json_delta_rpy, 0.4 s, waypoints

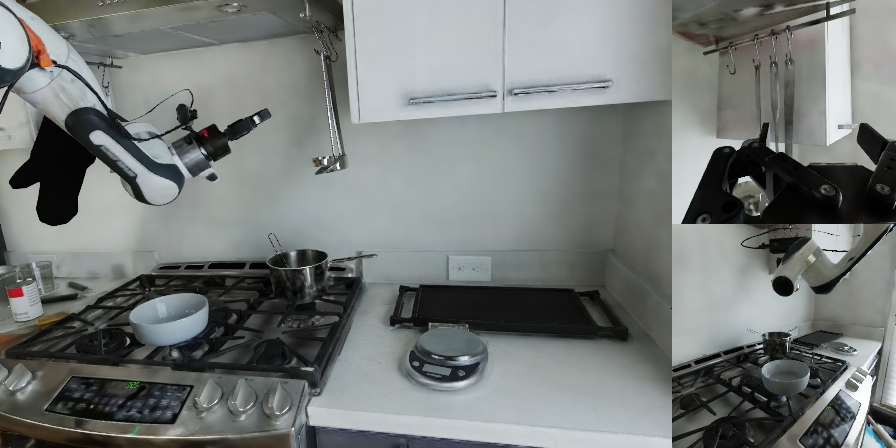R 717 149 567, 74 -54 41, -59 -81 0, 89. Camera 5 -628 545, 74 63 -23, 63 -77 -8

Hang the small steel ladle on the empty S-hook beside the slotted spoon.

{"done": true}
